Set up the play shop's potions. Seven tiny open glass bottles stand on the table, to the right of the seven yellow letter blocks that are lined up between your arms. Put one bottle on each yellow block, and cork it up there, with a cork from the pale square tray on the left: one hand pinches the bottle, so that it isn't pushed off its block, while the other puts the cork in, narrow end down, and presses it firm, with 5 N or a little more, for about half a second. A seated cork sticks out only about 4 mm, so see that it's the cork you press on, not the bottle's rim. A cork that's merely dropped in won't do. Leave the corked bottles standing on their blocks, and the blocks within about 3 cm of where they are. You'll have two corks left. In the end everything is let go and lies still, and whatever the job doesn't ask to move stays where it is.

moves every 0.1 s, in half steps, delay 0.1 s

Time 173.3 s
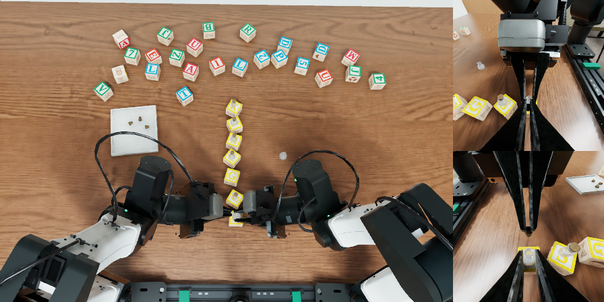C570 R508709291409542497497501600017 L506700292591540502503498400007

L507500503
L513500502
L515504501
L514508499
L515508501495496503500
L511508502495496503500
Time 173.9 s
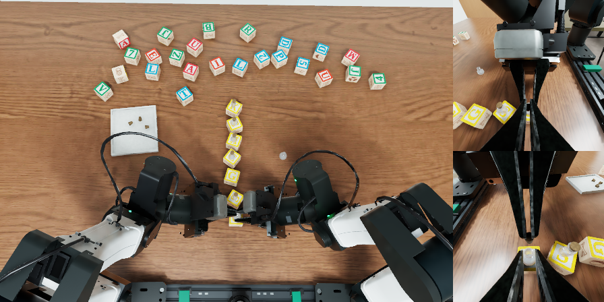C570 R508709291409542497497501600017 L509699292592539501501500400007

L507508503495496505500
L507506503497496505500
L505504505
L503504505
L501502506
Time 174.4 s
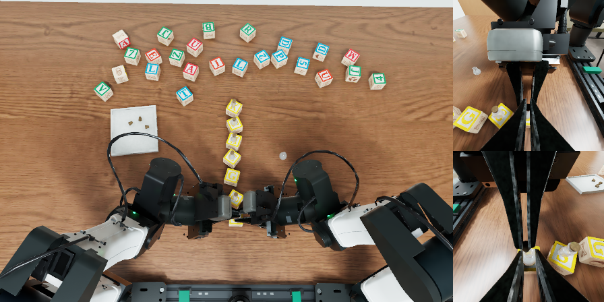C570 R508709291409542497497501600017 L510700291592540501502498400007

L501502506
L501502506
L501502506
L501502506
L501500504
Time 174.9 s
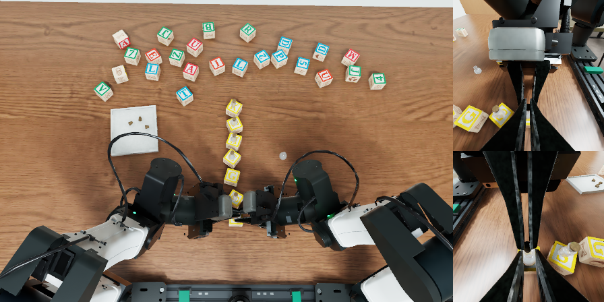C570 R508709291409542497497501600017 L510700291591540502503498400007

hold
hold
hold
L500500502498500500500
L502504500494498499500
L502504500494498499500
